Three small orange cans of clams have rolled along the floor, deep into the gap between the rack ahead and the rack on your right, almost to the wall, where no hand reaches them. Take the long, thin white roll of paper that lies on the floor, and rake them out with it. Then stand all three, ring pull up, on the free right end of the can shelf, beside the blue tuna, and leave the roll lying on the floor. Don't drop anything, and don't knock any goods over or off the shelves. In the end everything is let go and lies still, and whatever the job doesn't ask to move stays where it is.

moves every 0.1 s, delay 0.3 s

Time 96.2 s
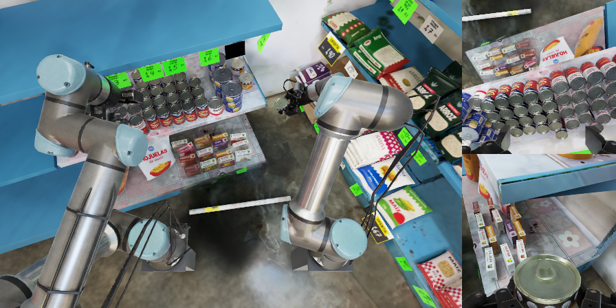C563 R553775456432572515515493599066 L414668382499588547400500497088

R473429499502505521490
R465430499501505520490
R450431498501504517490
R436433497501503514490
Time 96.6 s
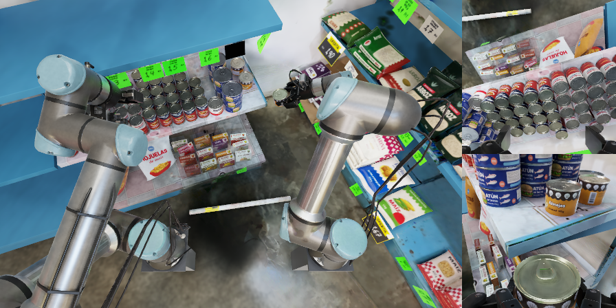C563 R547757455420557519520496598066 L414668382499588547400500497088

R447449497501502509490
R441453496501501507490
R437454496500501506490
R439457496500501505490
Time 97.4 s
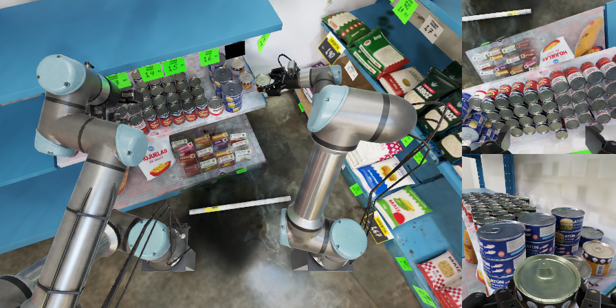C563 R523731454411540523525500597066 L414668382499588547400500497088

R492493499
R496496499
R498497500
R499497500
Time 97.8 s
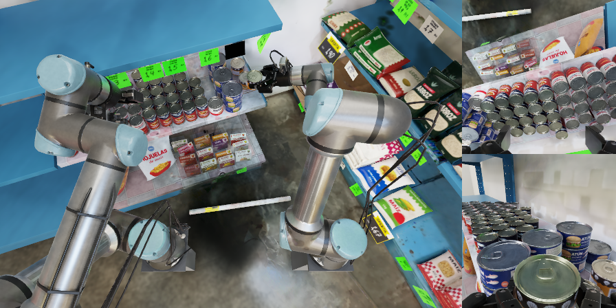C563 R515726454411538524526501597066 L414668382499588547400500497088

R499498500
hold
hold
hold
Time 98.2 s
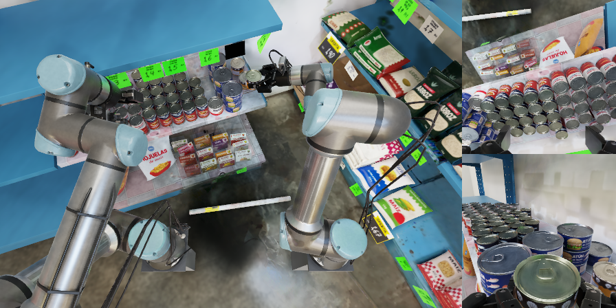C563 R514725454410537524526501597066 L414668382499588547400500497088

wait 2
R501506500
R501511500
R501516500
R501521499
R502523499
R502524499
R502525499
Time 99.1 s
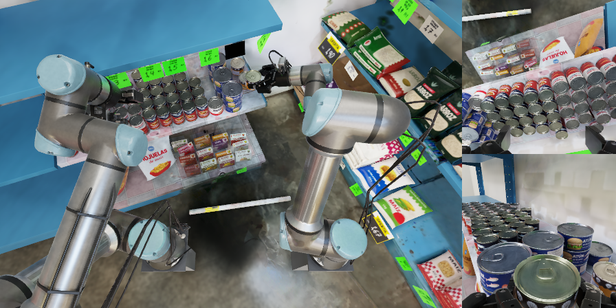C563 R514726454410537524526500597066 L414668382499588547400500497088

R502525499
R501525499
R501525498
R501524498
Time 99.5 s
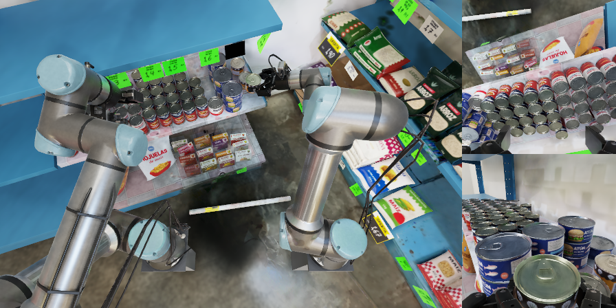C563 R514731454410537524526500597066 L414668382499588547400500497088

R501524498
R502524499
R502524499
R501522499
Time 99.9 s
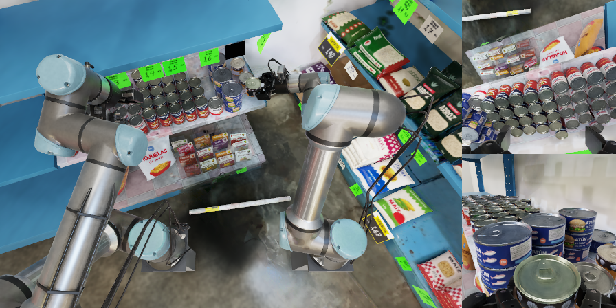C563 R514736453410537524526500597066 L414668382499588547400500497088

R501520499
R501517499
R501514499
R501510499500500500514
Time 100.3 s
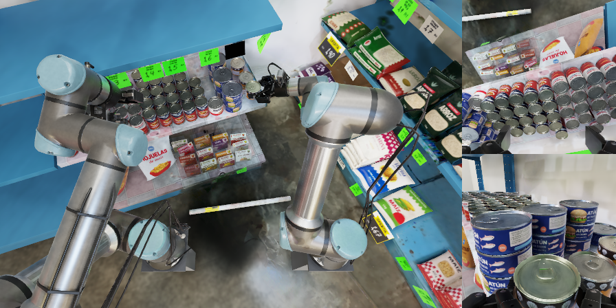C563 R514742453410537524526500597066 L414668382499588547400500497088

R501507499500500500514
R500504499500500500514
R500502499500500500514
R500500499500500500514
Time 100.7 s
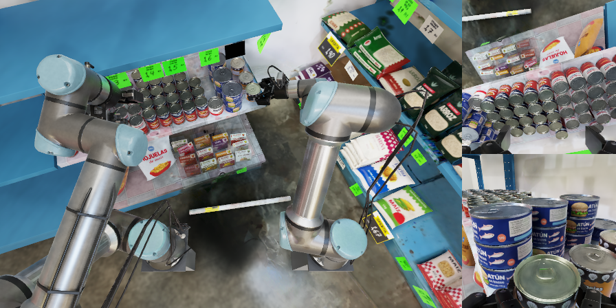C563 R515745453410537524526500597066 L414668382499588547400500497088

hold
R508494497
R516488496
R531477492
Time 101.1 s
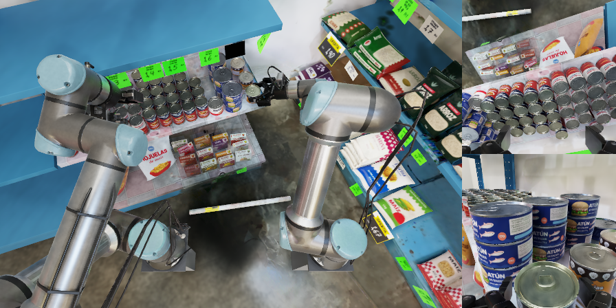C563 R515745453410537524526500597080 L414668382499588547400500497088

R543468488
R554461485500500500508
R560457483500500500508
R563455482500500500508
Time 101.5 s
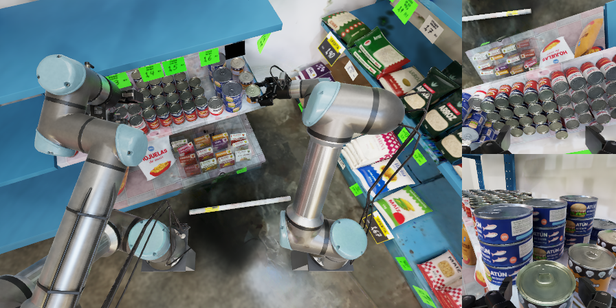C563 R518743452410537524526500597080 L414668382499588547400500497088

R564455481500500500508
R557460483500500500505
R549465485
R534475489
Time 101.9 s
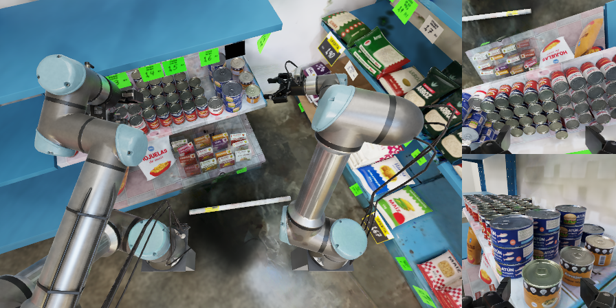C563 R532733449410537524526500597086 L414668382499588547400500497088

R521484493
R512490496
R506495498
R503497499
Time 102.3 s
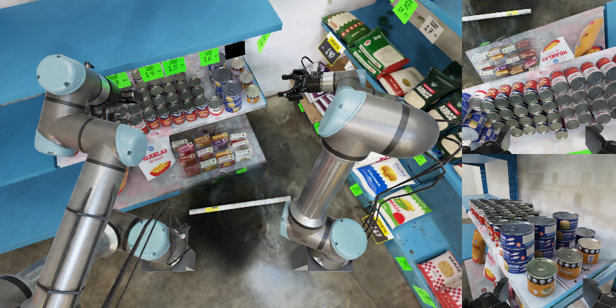C563 R544725445410537524526500597088 L414668382499588547400500497088

R501498500
hold
hold
hold
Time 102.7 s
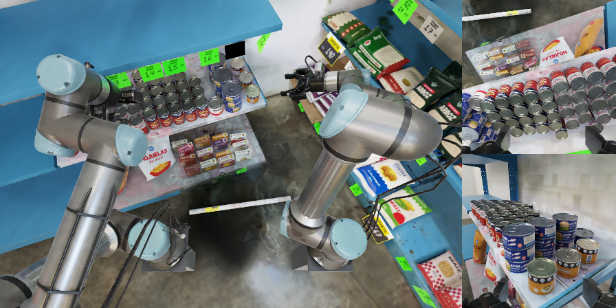C563 R546723444410537524526500597088 L414668382499588547400500497088

hold
hold
hold
hold
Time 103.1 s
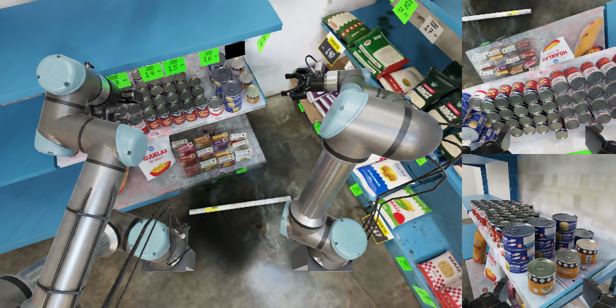C563 R546723445410537524526500597088 L414668382499588547400500497088

hold
hold
hold
hold
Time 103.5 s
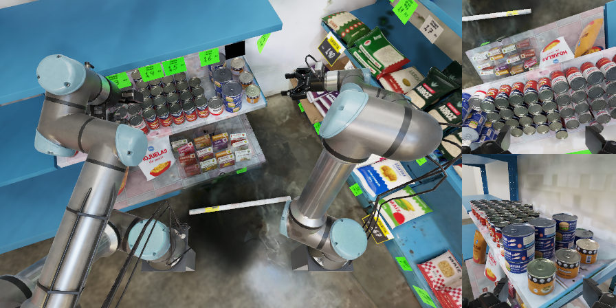C563 R546723445410537524526500597088 L414668382499588547400500497088

hold
hold
hold
hold
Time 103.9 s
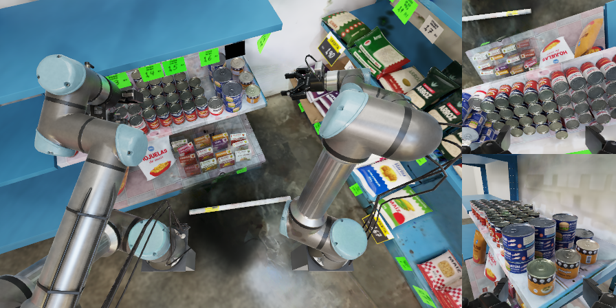C563 R546723445410537524526500597088 L414668382499588547400500497088

hold
hold
hold
hold
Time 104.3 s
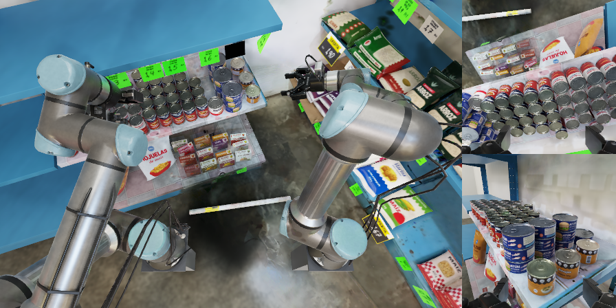C563 R546723445410537524526500597088 L414668382499588547400500497088

done
